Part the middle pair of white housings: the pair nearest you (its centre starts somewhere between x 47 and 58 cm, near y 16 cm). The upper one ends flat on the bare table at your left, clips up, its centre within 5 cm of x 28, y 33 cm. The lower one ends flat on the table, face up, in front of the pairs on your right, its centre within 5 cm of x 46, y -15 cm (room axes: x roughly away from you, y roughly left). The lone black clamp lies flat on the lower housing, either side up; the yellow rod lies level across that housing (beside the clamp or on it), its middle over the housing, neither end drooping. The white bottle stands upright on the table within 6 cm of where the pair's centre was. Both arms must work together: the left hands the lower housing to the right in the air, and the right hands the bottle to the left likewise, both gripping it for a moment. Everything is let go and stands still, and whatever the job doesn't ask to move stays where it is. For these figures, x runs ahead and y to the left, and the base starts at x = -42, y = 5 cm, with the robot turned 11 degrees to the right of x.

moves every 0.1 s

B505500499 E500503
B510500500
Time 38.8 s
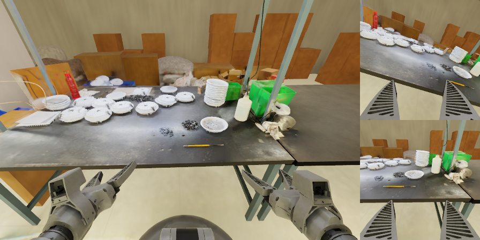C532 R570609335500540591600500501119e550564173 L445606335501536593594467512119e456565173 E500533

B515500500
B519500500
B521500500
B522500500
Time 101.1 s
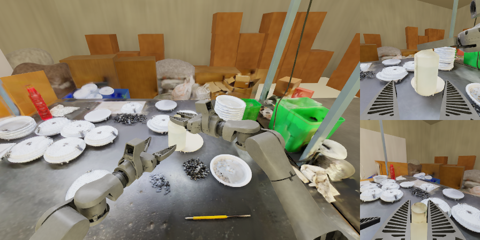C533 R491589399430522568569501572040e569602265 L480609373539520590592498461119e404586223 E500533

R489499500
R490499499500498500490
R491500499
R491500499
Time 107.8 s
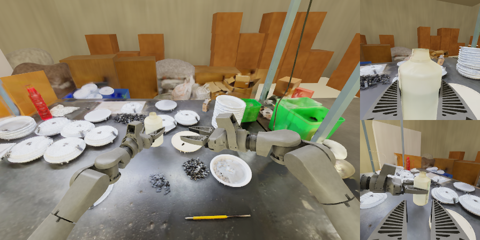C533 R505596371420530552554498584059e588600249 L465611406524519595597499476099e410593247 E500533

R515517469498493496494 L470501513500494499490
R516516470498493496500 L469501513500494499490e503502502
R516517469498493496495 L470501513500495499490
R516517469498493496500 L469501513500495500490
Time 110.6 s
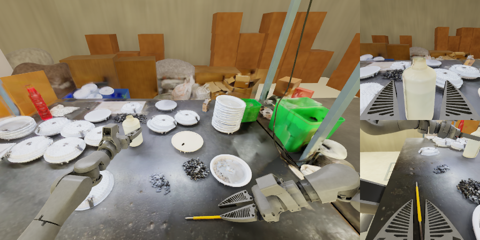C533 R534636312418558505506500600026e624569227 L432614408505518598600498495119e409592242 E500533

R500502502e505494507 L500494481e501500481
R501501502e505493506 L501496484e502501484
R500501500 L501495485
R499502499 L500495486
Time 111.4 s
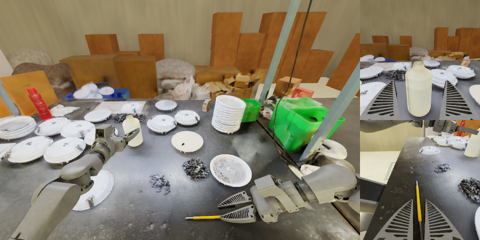C533 R534638312419558504505500600026e625568228 L431609399505519598600498495119e408591232 E500533

R500500502500499499500 L499499494
R500501501 L500499494
L500499494
R500501501 L500499495
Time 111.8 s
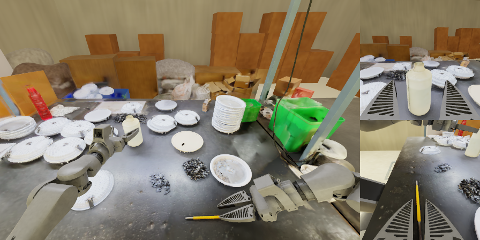C533 R533638313419558504504500600026e625568229 L431608397505519598600498495119e408591230 E500533

L500501497
L500502498
L500502499
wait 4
R499502499
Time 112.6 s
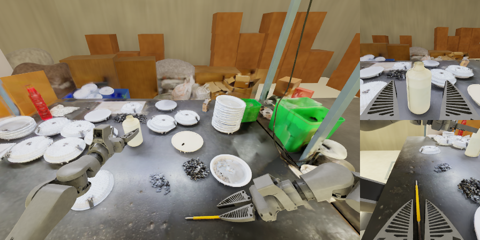C533 R533638313419558503504500600026e625568230 L431608396505519598600498495119e408591230 E500533

R497503499
R496504500
R497502501
R496502501
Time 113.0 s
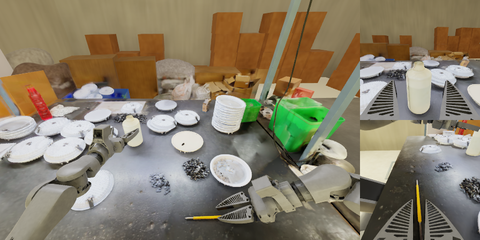C533 R532640312419559503504501600026e625569230 L431608396505519598600498495119e408591230 E500533

R495502500
R495502500
R496502501
R496502501
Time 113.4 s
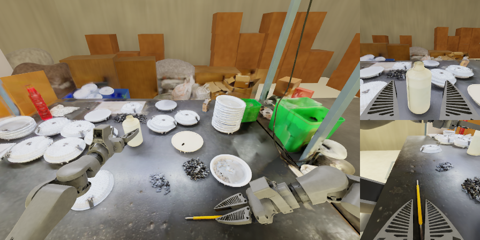C533 R531641312419559503504501600026e625569230 L431608396505519598600498495119e408591230 E500533

R495502501
R495503500
R496502501
R496502501
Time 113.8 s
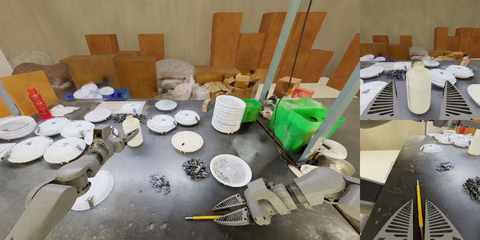C533 R529642312419559503504501600026e624570230 L431608396505519598600498495119e408591230 E500533

R496502501
R495503500
R496503501
R498502501
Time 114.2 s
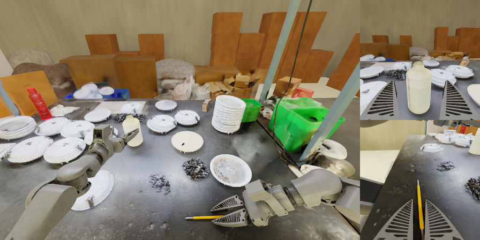C533 R528643312419559503504501600026e624571230 L431608396505519598600498495119e408591230 E500533

R499502502
R500503501
R500502502
R499502501
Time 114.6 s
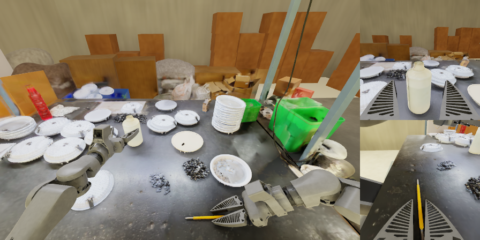C533 R528644312419558503504501600026e624571230 L431608396505519598600498495119e408591230 E500533

R500500500
hold
R500499500
hold
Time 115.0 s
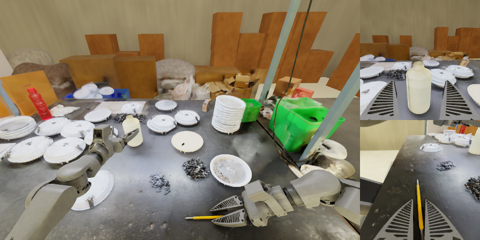C533 R528644312419558503505501600025e624571230 L431608396505519598600498495119e408591230 E500533

R501500500
R501501500
R500501500500500500474
R500501501500500500474
R500500500500500500492
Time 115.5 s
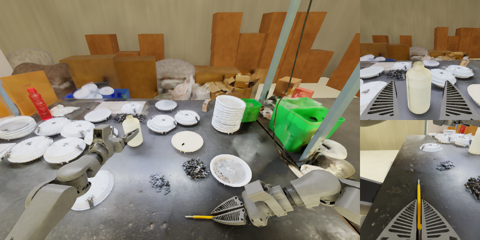C533 R528644312419558503505500600008e624571230 L431608396505519598600498495119e408591230 E500533

R500500500500500500492
R500500499500500500492
R500491499
R500482500
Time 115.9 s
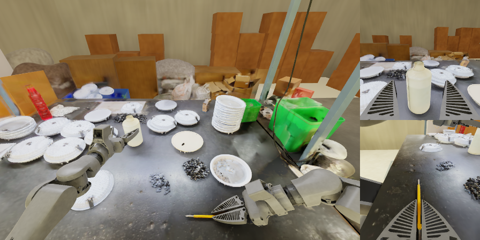C533 R528642312419559504505500600008e624570230 L431608396505519598600498495119e408591230 E500533

R499472499
R499467497
R498472495
R497480493e500498496
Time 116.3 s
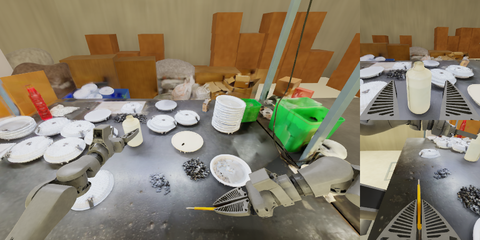C533 R529631313419559504505500600008e626567230 L431608396505519598600498495119e408591230 E500533

R498489495e499502497
R498495498
R499498500
R499498500
R499498500
R499498500
R499498500
R499498500
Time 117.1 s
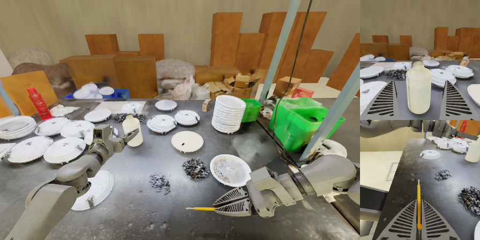C533 R528629312419559503505500600008e626567229 L431608396505519598600498495119e408591230 E500533

hold
hold
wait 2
R498500509500501500492
R496500518500502500492
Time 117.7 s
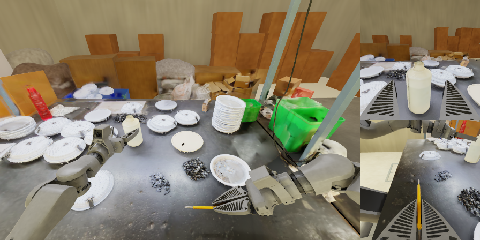C533 R527629312419558503505501600008e626567230 L431608396505519598600498495119e408591230 E500533

R495501530500504500492
R494500537501505499492
R495498541502505499492e493516524
R494497542502505499492e490519523
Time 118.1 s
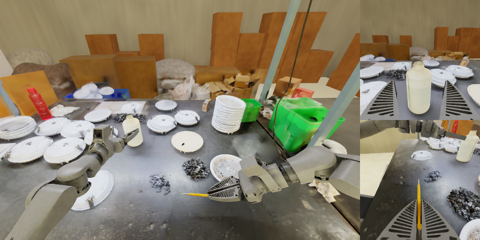C533 R524629325419558508511502599008e625571239 L431608396505519598600498495119e408591230 E500533

R493498542501506500492
R494497543502506500492
R495498543502506499492
R494498542502505499492
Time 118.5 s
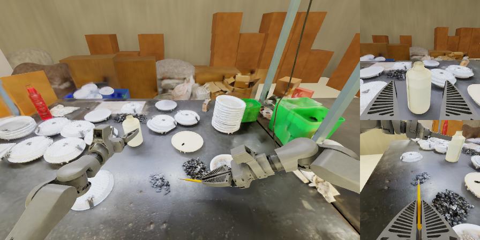C533 R521629340420558514518502598008e620577248 L431608396505519598600498495119e408591230 E500533

R494498542502505499492
R494498542502506500492
R493498542501506500492
R493499540501505499492
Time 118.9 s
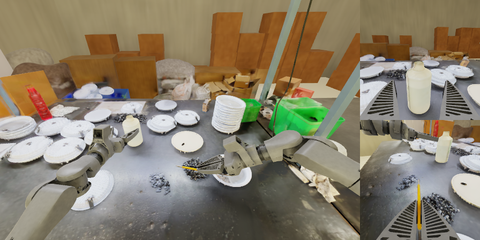C533 R518629354421558519525502597008e615582257 L431608396505519598600498495119e408591230 E500533

R493498541502505499492
R493498541501506500492
R493499540501506500492
R493500540501505499492
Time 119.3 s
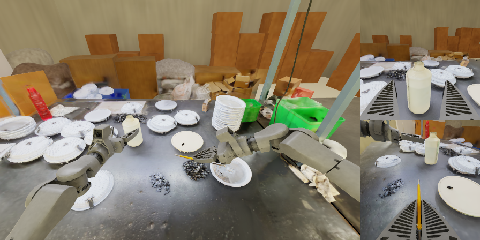C533 R515629369423558525532501595008e608585267 L431608396505519598600498495119e408591230 E500533

R493500539501505499492
R493498540501505500492
R492499539501505500492
R492500539501506499492
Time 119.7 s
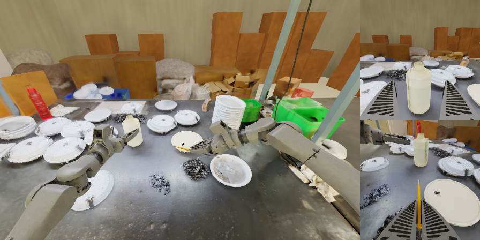C533 R511629383424558530538501592008e601586276 L431608396505519598600498495119e408591230 E500533

R492500539501506499492
R492500538501505499492
R493500539501505499492
R493499539501505499492e474498523
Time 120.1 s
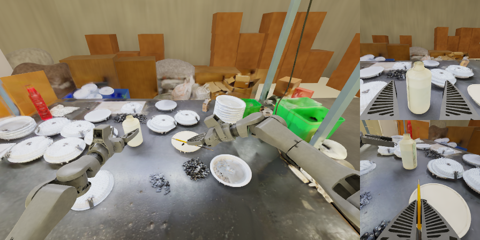C533 R509629398427558536545500589008e593586285 L431608396505519598600498495119e408591230 E500533

R493500536501505500492e474498521
R491499531500504500492
R494500527501503500492
R495501524501503499492
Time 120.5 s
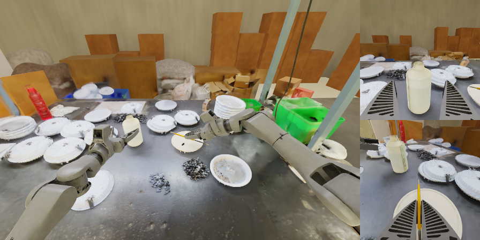C533 R506629409429558540549501587008e585584292 L431608396505519598600498495119e408591230 E500533

R496503519
R496504516501502499492
R498506513
R499508509
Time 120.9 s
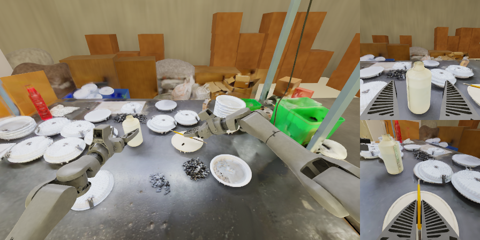C533 R504630414430558541551501586008e581583295 L431608396505519598600498495119e408591230 E500533

R500508506
R500508503
R500508502
R501507501
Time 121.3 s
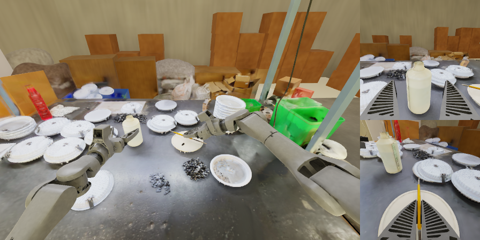C533 R504632415430558542552501586008e580583295 L431608396505519598600498495119e408591230 E500533

R501507501
R501508501
R501509501
R501509501
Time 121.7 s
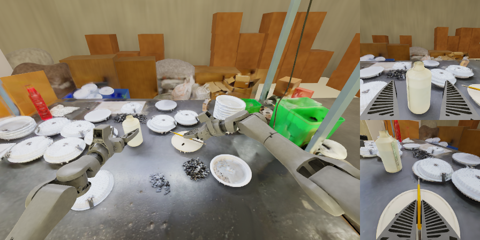C533 R504634415430557542552501586008e579583295 L431608396505519598600498495119e408591230 E500533

R501507500
R501505500
R501504500
R501504500
R501504500
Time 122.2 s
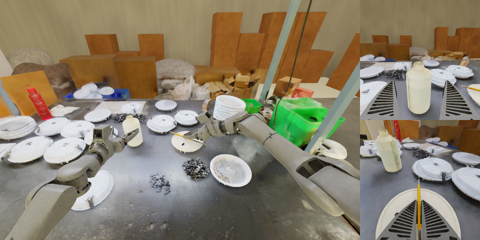C533 R504634415430558542552501586008e579583295 L431608396505519598600498495119e408591230 E500533

R501504500
R501502500
hold
R500501500500501500516
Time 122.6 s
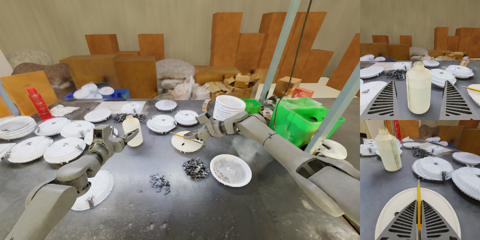C533 R504635415430558542551500586008e579583295 L431608396505519598600498495119e408591230 E500533

R501501500500501500516
R501501500500500500514
hold
hold
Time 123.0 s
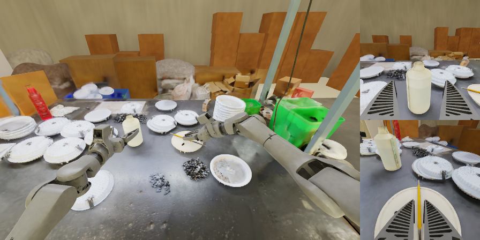C533 R504636415430558542552500585022e579584295 L431608396505519598600498495119e408591230 E500533

hold
hold
R503491498
R506484496
R511477494
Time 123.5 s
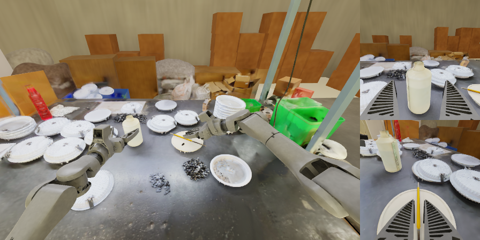C533 R506631415431558543552499586022e582583294 L431608396505519598600498495119e408591230 E500533

R513474490
R515472490
R515473490
R512478491
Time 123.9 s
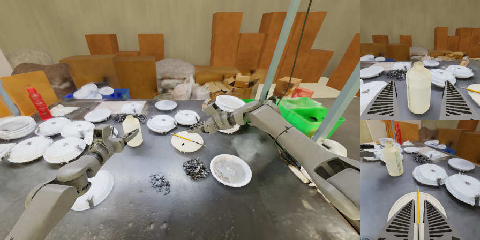C533 R511620412431558543552499586022e588582293 L431608396505519598600498495119e408591230 E500533

R508483493
R504492495
R501498497
hold
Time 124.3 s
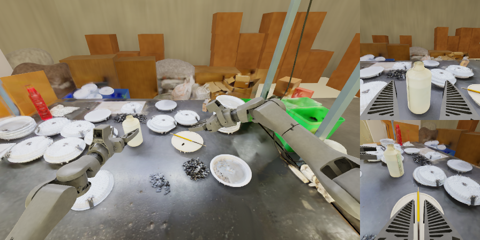C533 R513616411431558543552499586022e590581293 L431608396505519598600498495119e408591230 E500533

hold
hold
hold
hold
hold
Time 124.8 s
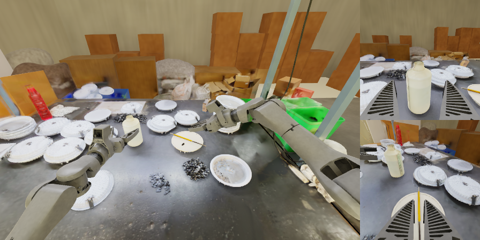C533 R513617410430558542552499586022e590581293 L431608396505519598600498495119e408591230 E500533

hold
hold
hold
hold
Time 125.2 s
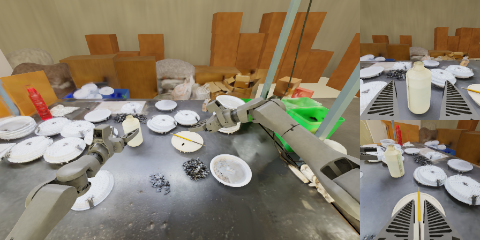C533 R513617410430558542552500586022e590581293 L431608396505519598600498495119e408591230 E500533

hold
hold
hold
hold
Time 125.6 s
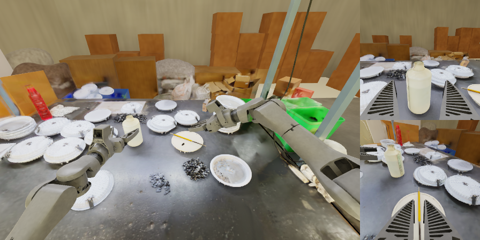C533 R513617410430558542552500586022e590581293 L431608396505519598600498495119e408591230 E500533

done
